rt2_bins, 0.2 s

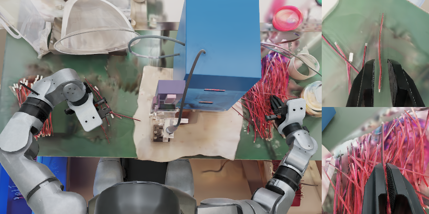R 273 -382 49, 84 17 -52, 19 -98 -2, 3. L 208 137 43, -44 -24 -86, -50 87 1, 13. Camera 148 -2 855, 12 -6 -99, -1 -100 6

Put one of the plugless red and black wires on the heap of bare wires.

0 128 128 129 128 128 128 255 128 128 128 128 129 127 212
